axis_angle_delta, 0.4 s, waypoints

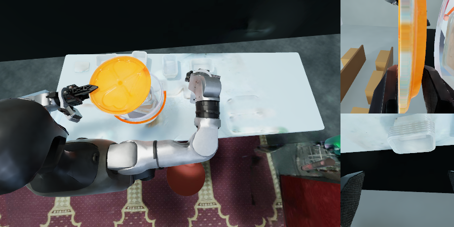R 271 -394 200, 53 -30 -80, 36 93 -11, 81. L 222 -20 259, 12 -99 11, -1 -11 -99, 20. Camera -17 -239 764, 27 -2 -96, -9 -100 0

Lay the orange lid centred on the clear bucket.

right position: 0.0 0.0 0.0; rotation: 0.96 -0.23 0.14 0.1; gripper: 8.2
left position: 1.2 -2.9 0.6; rotation: 0.76 -0.01 -0.64 11.1; gripper: 0.0
